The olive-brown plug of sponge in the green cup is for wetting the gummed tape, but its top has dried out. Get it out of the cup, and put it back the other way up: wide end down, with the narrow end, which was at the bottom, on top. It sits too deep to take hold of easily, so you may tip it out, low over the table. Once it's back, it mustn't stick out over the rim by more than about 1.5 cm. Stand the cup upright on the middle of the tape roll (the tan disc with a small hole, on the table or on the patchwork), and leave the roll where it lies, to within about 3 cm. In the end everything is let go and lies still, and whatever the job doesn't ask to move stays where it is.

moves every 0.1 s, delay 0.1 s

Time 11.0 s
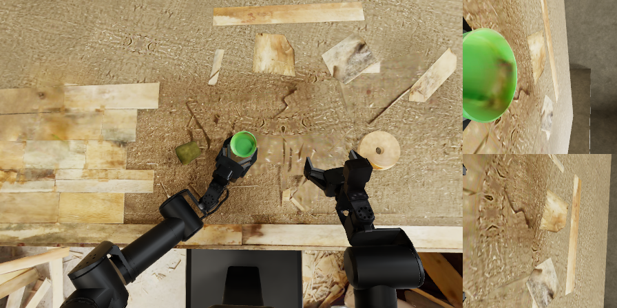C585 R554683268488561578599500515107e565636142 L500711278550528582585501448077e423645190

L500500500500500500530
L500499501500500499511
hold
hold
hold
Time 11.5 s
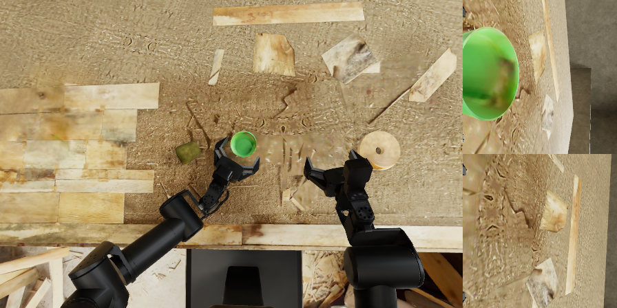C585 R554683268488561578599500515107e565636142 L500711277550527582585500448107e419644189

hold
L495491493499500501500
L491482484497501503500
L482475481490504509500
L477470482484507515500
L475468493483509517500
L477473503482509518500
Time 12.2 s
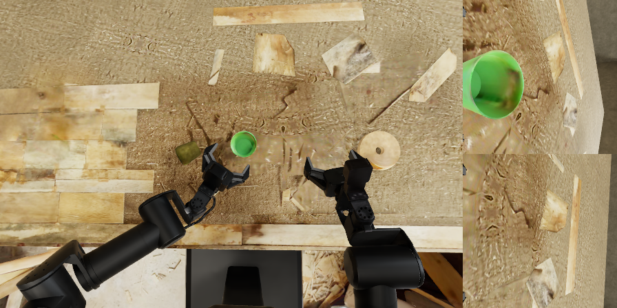C585 R554683268488561578599500515107e565636142 L490702269547556568580505441107e402635192

L476479508482509519500
L477481510483509519500
L476487510482509520495
L477490511482509520495
L477495512482508519492e527492549
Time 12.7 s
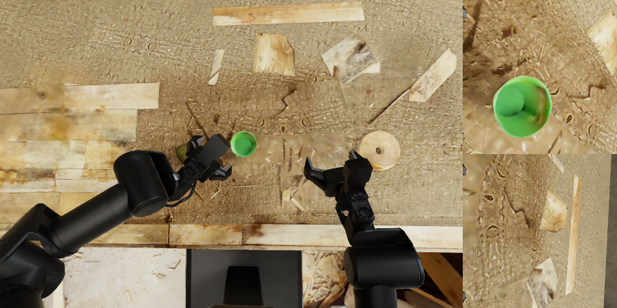C585 R554683268488561578599500515107e565636142 L477698270527590534566508425103e400625211

L476500511481508520494e531486551
L477504509480508520491
L476506509480508521493
L478505508484507518492
L480504508488506515495
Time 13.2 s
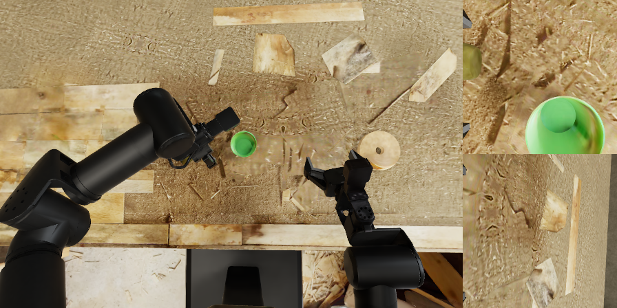C585 R554683268488561578599500515107e565636142 L466701272496600497552500415091e415617234

L486502505494504509500
L493500503499502504500
L497500501
hold
hold
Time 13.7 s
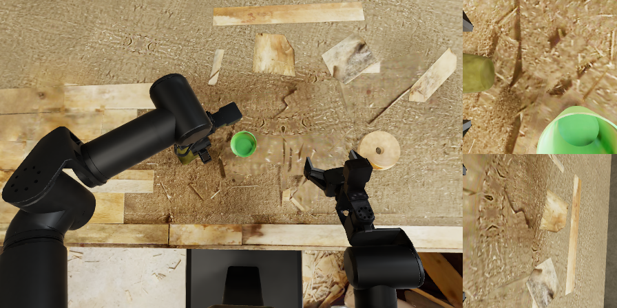C585 R554683268488561578599500515107e565636142 L463701274488599493549500413089e421611241

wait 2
L497510499
L495520498
L492532496
L491539495
L493530494500501501488e505501501
L497519495500501501488e504498503
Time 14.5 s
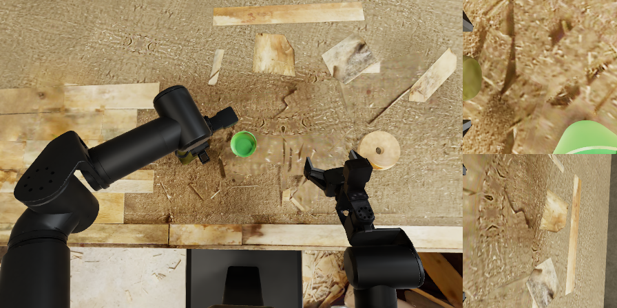C585 R554683268488561578599500515107e565636142 L460715272488599492549499413085e422613240

L497507502501501501460
L499502501500500500460
L500500501500500499460
L500500501500500500476
L500500500500500500486
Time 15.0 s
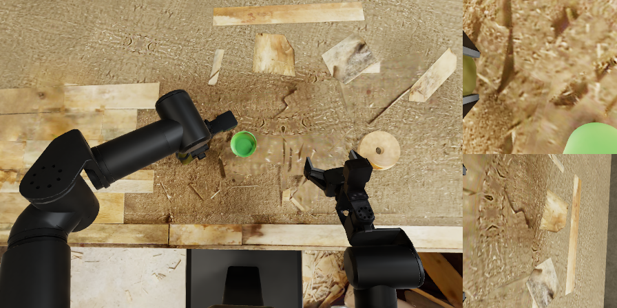C585 R554683268488561578599500515107e565636142 L460717273488599493549500413038e422612240

L500500500500500500488
L500500500500500500488
L500500500500500500488
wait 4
L500490500501500499490
L500480500502500498490
Re516497502 L502466502503499496490
Re521496503 L503458502504499495490
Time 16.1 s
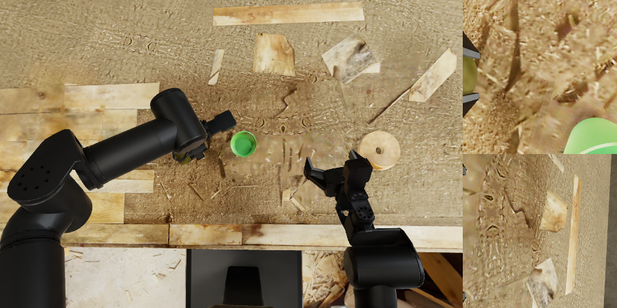C585 R554683268488561578599500515107e566636142 L459710272490599495549500413038e416610238

L510456505510497488490
L516457505516496482490e449487478
L518463501518496479490e447488469
Re522495504 L518468501519496479490
R490505499502496501500e527493503 L520473499518496478490
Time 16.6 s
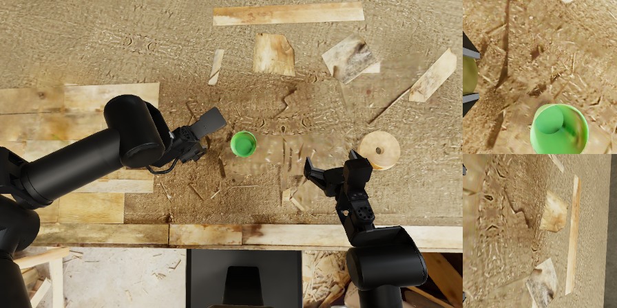C585 R554683268488561578599500515107e570635143 L467690275520595522556507418038e395606228

R482510497504492501500 L520475498518496478490
R468518493505489504500 L521479497518496478490
R461521492507486505500 L523483496518496478490
R459525490507484505500e514499510 L524489494517496478490
R460524492507485505500e511503515 L525494494516496479490
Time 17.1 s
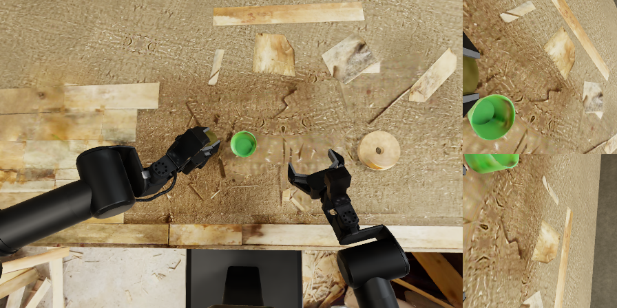C585 R537690267466549580593502538107e576634145 L480677277553565555566509425038e383609210

R461523494508485505500 L526502494516495479490
R460523494508485505500 L528506496517495479490e520539480
R463524495508486505500 L530511495516496479490
R463522496508487505500 L530511498516495478490
R471519498506490504500 L524510499513496483490
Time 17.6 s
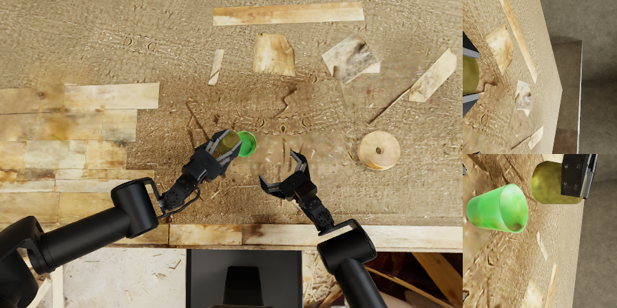C585 R514701263439533572577501564107e576639154 L495676276565518573574503433038e391625201

R478515500505492504500 L519510499510496487490
R493507503503497502500e501504518 L508505502506497493490
R504503505e506500508 L502505501
R508499505 L498501502
R508499505499503501500
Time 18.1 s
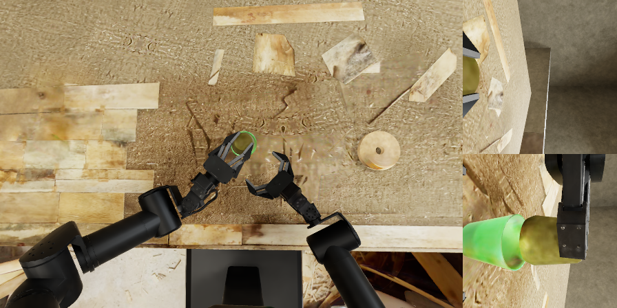C585 R506705262432528567570499571107e573642162 L499678276564504577577500436038e403635199

R508500505499503501500
R508500504
R506500503
R504500502
R502500501
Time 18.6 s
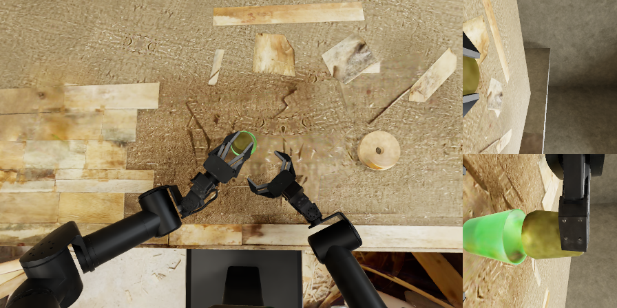C585 R508705263433528569572500570107e573642162 L499678276564504577577500436038e404635199

hold
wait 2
L501506501
L501513501
L501522501
L500527501
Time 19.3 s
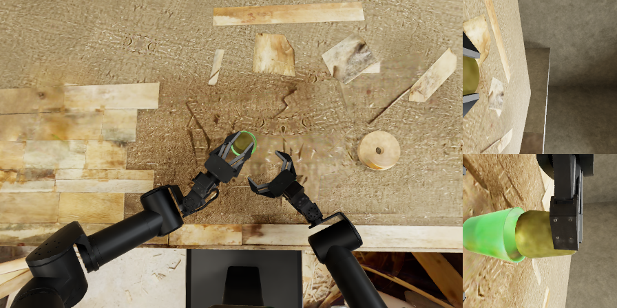C585 R508705263433528569572500569107e573642163 L500683276564503576576500436038e407637199

R495502506 L500527501
R489504511e497504516 L499525500
R481507519e491507524 L499518500
R476510523 L499513500
R476508524501500500494 L499506501500500500514
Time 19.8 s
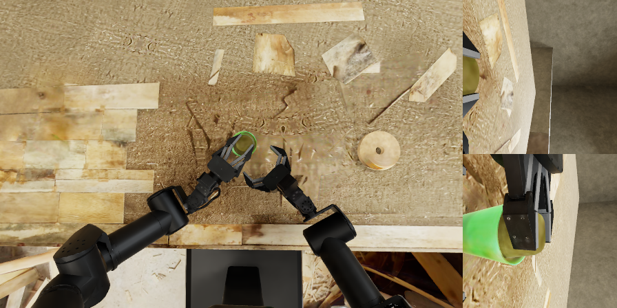C585 R502708270433528569572501569107e571644170 L500693276564503576576500435038e415641198

R478506521501500500494 L499503501500500500508
R485505514500500500487e493502522 L500493503
R490503510500500500490e499500518 L502484504
R495502503500499499460 L502486505500500500474
R497500501500499500460 L503494504500500500475
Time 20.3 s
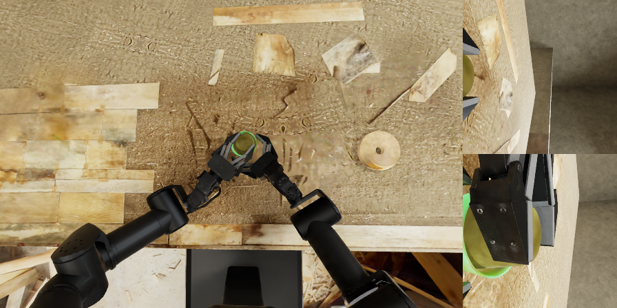C585 R496710277434528570572500569084e566645179 L501690277565503576576500435039e415641198

R499500499500499500471 L502505502500500500482e508504497
R499501499500500500487 L501512501500500500484
R499501498500500500487e507499506 L500515500499499500484
R498501498500499500487e508498507 L500514500499500501484
R497501498 L500508500
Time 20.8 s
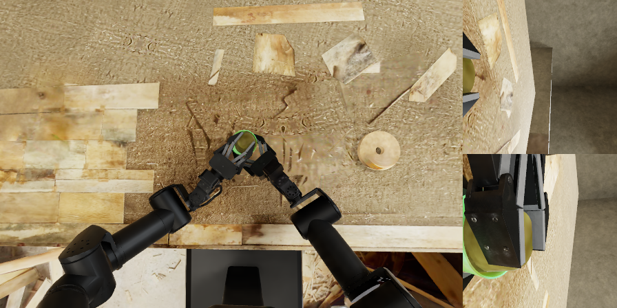C585 R496710277434527570572500569069e567645181 L501694278565503576576500435037e418642198

R498501498 L500503500
R499501498
hold
hold
hold
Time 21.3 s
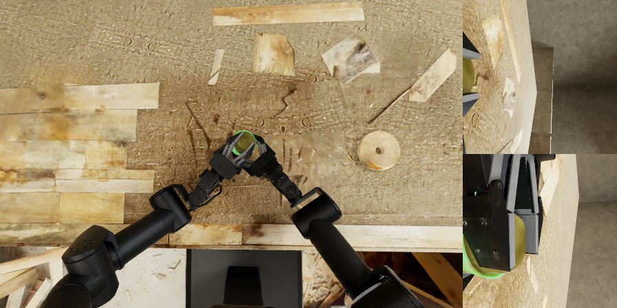C585 R496710277433527569572500569069e568645181 L501694278565504576576500435037e419642198

hold
hold
L500500500500500500516
L500500500500500500516
L500500500500500500512
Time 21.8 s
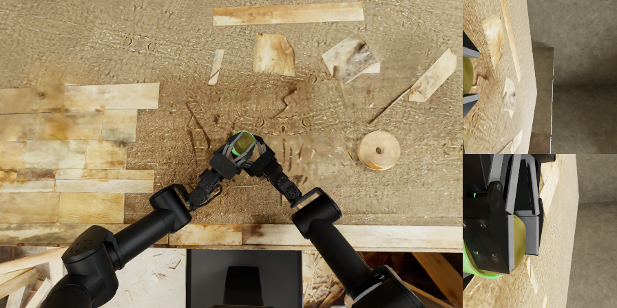C585 R495710277433527569572500570069e568645181 L501694278565504576576500435048e419642198

hold
hold
hold
hold
L500492500
L500484500
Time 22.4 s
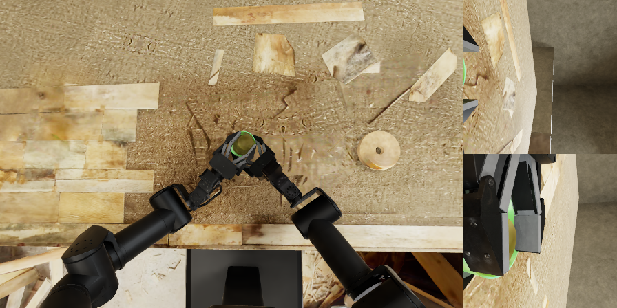C585 R495710277433527569572500570069e568645181 L501694278564504576576500435051e418642198

L499481500
L500484500
L500491499500500500469
L500497499500500500469
L500500499500500500479
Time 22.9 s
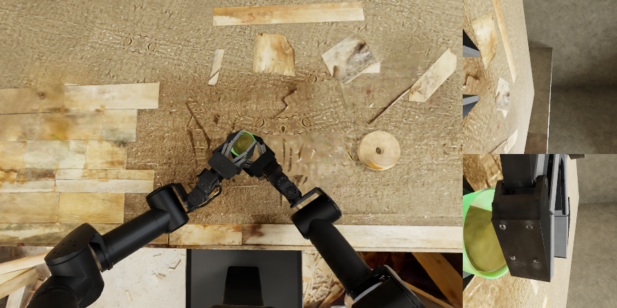C585 R495710277433527569572500570069e568645181 L501687278564504576576500436026e412640198

L500501500500500500494
hold
hold
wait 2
L500506500
L500512500
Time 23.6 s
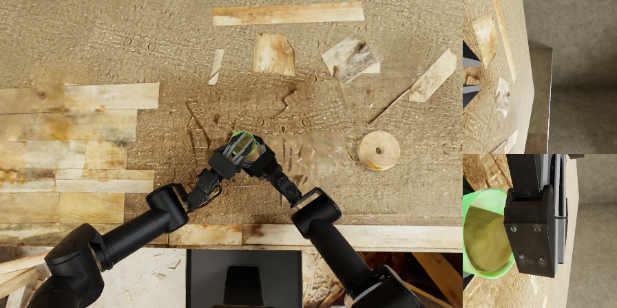C585 R495710277433527569572500570069e568645181 L501688278565504576576500435021e413640198

L499515500
L499514500
L499511501
L499509501
L498504501
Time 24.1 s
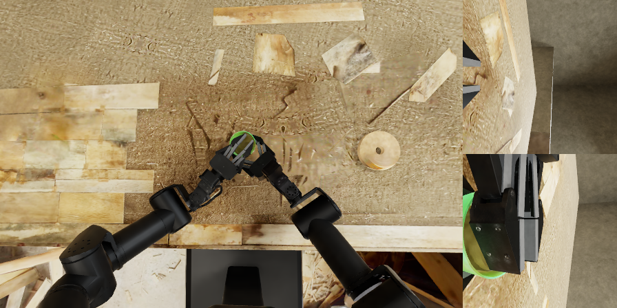C585 R495710277433527569572500570069e568645181 L502694278565503576576500435021e418642198

L498502501
hold
hold
L495494496500500500540
L491487491500500501540
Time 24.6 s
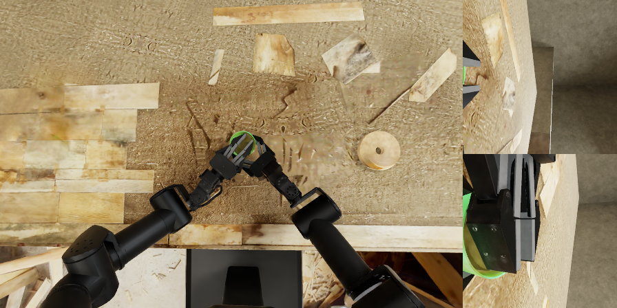C585 R495710277433527569572500570069e568645181 L501693277565504576576500435032e415640197

L483486479495500504540
L479487470491500506533
R505493501500502500490 L476488465490500507536
R510485501e520495494 L478489465490501507525
R529480501501509501490e528493484 L481491471491501506520
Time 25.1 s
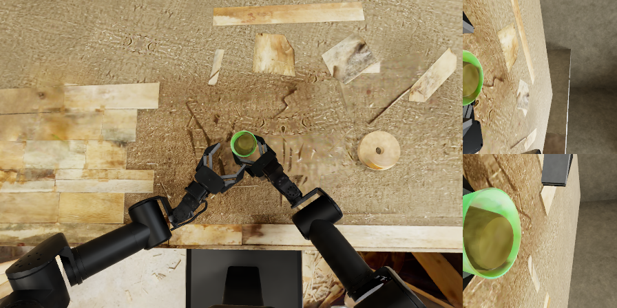C585 R499709277435529570574500568069e571644178 L489688264563522575577501436096e396631193

R542477501502514501490 L484492477493500505511
R552483497501518501490 L492495487496500503506
R558484499501520501490 L499499495
R559487499501520501490 Le501502495
R560487500501520501490 Le501502495
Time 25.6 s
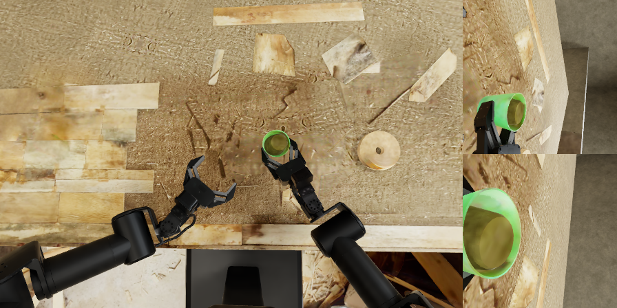C585 R527702276462529588592500540069e581640167 L485687259561530573576501436107e387624190

R560488500501520501490
R560488500501520501490e501494476
R560490500501521501490e497496479
R562492501502522501490
R561493501502521500490
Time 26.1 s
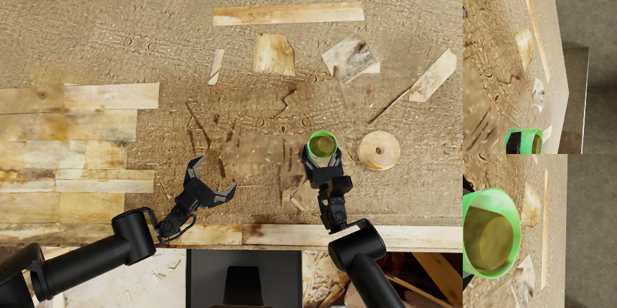C585 R560699275498529596600500503069e584637157 L485686259561530573576500436107e387625189

R561495501501521500490
R561496501501520501490
R561497501502520501490
R561497501502521500490e488506501
R560497502502521500490e488507505
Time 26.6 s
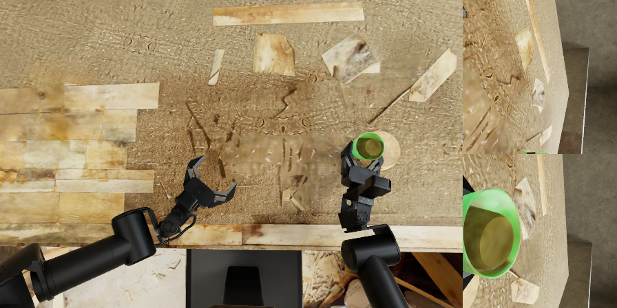C585 R592700273533529590594499466069e582637155 L485686259561530573577500436107e387625189

R544504503502515500490
R527511503502509500490
R509511503502504501490
R501506504
R498501504
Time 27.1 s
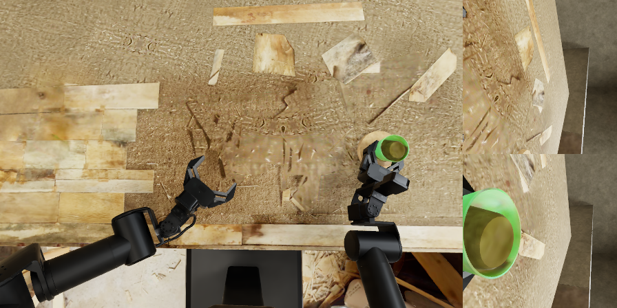C585 R606705273547528584587500451069e577640159 L485686259561530573577500436107e387625189

R497499503
R497499501
R497499501
R497499501
R497499501
R497499501
R497499501
R498499501
R498499501
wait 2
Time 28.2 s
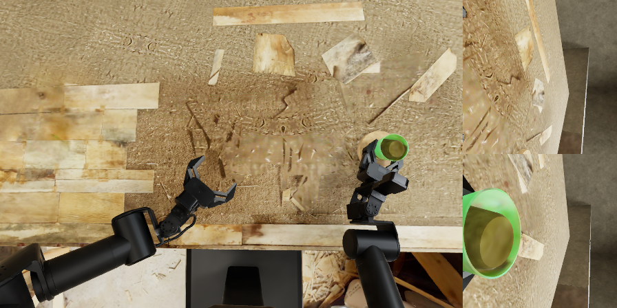C585 R605705273547527584587500451069e577640160 L485686259561530573577500436107e387625189

hold
hold
R501500500500500500539
R501500500500500500539
R501500500500500500531
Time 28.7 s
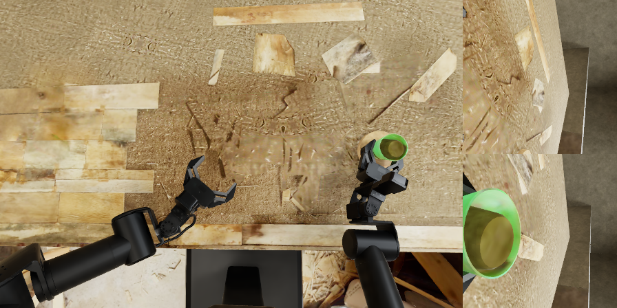C585 R605705273547527584587500451095e577640160 L485686259561530573577500436107e387625189

R501500500500500500512
hold
hold
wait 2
R496495491
R492491483
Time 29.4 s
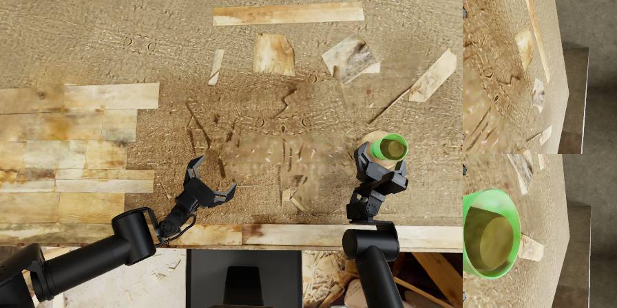C585 R605704273547527584587501451107e577639157 L485686259561530573577500436107e387625189

R486485471
R482480464498500500500
R480476462496499501500
R481471465495499502500
R486474472496500502500
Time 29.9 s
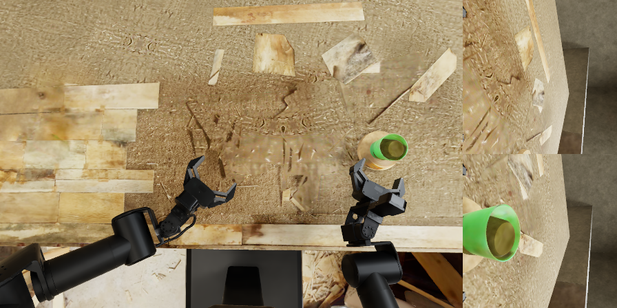C585 R596693257546532583587500451107e580632143 L485686259561530573577500436107e387625189

R489478477497500502500
R495489487
R499496495
hold
hold
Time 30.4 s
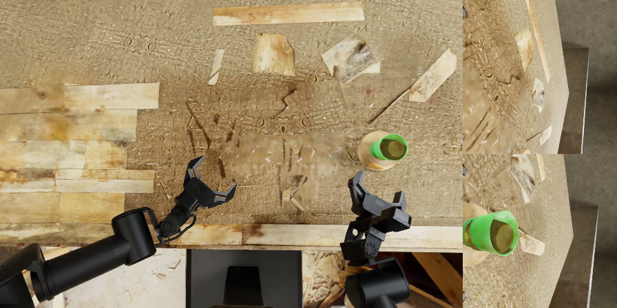C585 R593688252545535582587500451107e582625135 L485686259561530573577500436107e387625189

hold
hold
hold
hold
hold
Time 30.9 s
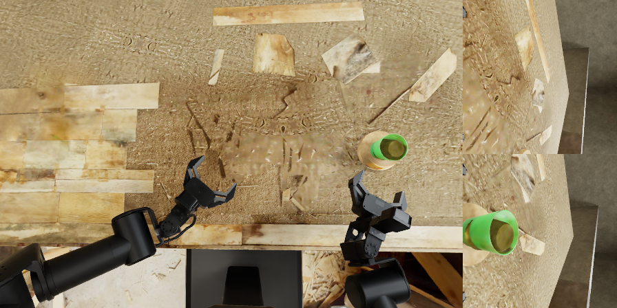C585 R593688251546535582587500451107e582625135 L485686259561530573577500436107e387625189

hold
hold
hold
hold
hold
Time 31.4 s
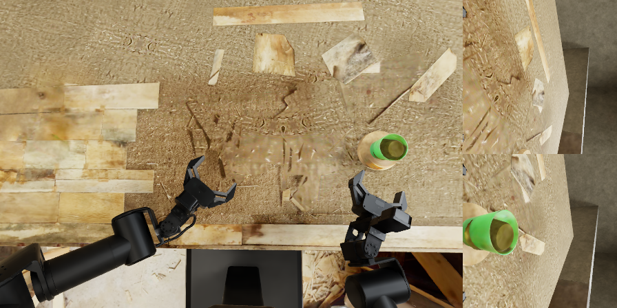C585 R593688251546535582587500451107e582625135 L485686259561530573577500436107e387625189

done
